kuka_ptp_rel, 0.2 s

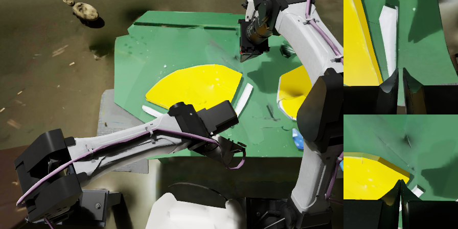R joints 12 131 114 -59 -6 10, 452 -185 68, 21 16 -96, 7 -99 -14, 0. L joints -62 114 85 -51 -3 51, 213 -18 52, 13 -12 -98, -91 38 -16, 6. Camera 66 -12 739, 28 5 -96, 4 -100 -4

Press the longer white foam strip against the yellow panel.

R: PTP_REL {A1 0.19, A2 1.54, A3 2.12, A4 -0.65, A5 -0.40, A6 0.20}
L: PTP_REL {A1 -0.02, A2 -0.07, A3 0.00, A4 -0.13, A5 -0.01, A6 -0.02}
L: GRIP(6.8)
